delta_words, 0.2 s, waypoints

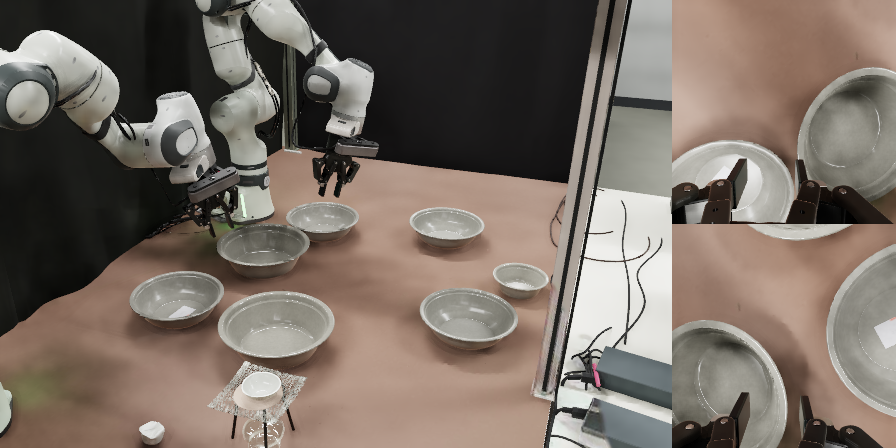R -283 686 1425, 20 97 12, -83 24 -50, 45. L -17 671 1612, -23 97 -9, -84 -25 -48, 45. Camera 860, 0 43 90, 100 0 0

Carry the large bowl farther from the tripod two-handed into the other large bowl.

R left 13 down 11 away 30 tipaway 1 close 1 L left 16 down 10 near 5 tipnear 1 cw 1 close 1
